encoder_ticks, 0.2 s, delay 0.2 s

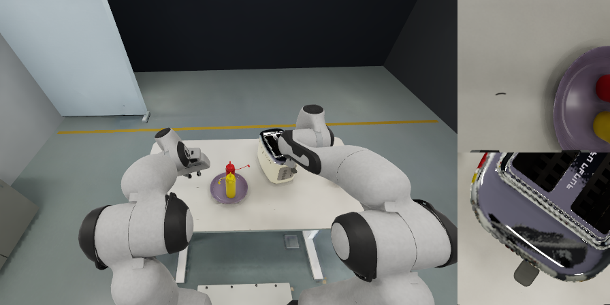R joints -1 -1 2 -119 -3 122 -2, 557 -238 227, 7 -5 -100, 77 -63 9, 78. L joints -6 3 9 -126 -22 126 59, 530 243 139, -1 -30 -95, 6 -95 30, 35. Camera -83 61 961, 68 2 -74, 0 -100 -2
2042,2036,2073,692,2009,3437,2025,78,1981,2087,2156,612,1796,3480,2722,35

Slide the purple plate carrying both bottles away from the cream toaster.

2007,2012,2033,654,2002,3467,1929,78,1968,2109,2132,574,1720,3538,2786,36
